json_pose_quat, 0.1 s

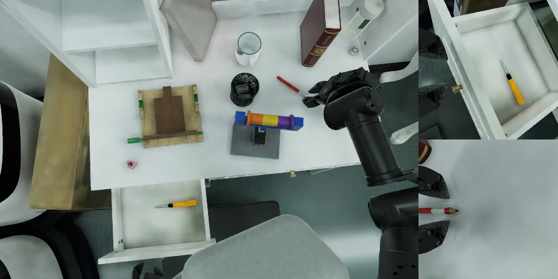R 522 -338 11, 24 25 -94, -73 69 0, 35. L 11 259 -45, 47 -1 -88, -38 -90 -19, 36. Camera 201 41 1003, 20 -2 -98, -10 -99 0
{"right": {"position": [0.522, -0.338, 0.011], "rotation": [0.161, -0.391, 0.904, 0.067], "gripper": 0.035}, "left": {"position": [0.011, 0.259, -0.045], "rotation": [0.049, -0.947, 0.213, -0.236], "gripper": 0.036}}

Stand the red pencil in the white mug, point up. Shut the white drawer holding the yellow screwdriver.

{"right": {"position": [0.521, -0.337, 0.011], "rotation": [0.160, -0.392, 0.903, 0.067], "gripper": 0.000}, "left": {"position": [0.028, 0.259, -0.045], "rotation": [0.050, -0.947, 0.212, -0.237]}}
